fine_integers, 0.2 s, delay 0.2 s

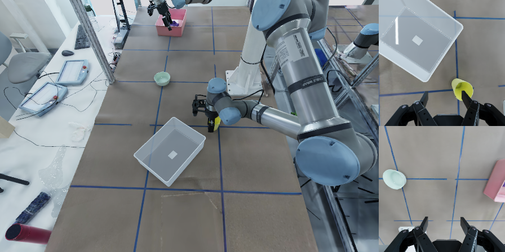R 539 -299 263, -34 0 -94, -1 -100 1, 87. L 274 484 148, 2 -7 -100, -4 -100 7, 88. Camera 350 1093 1018, 3 -57 -82, -100 -3 -2
53946,-29941,26330,30889,-135,-5417,8747,27444,48356,14838,30740,-593,390,8758

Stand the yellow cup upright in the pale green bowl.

53947,-29940,26330,30883,-136,-5424,8760,23457,44564,15855,30128,-99,-32,8760
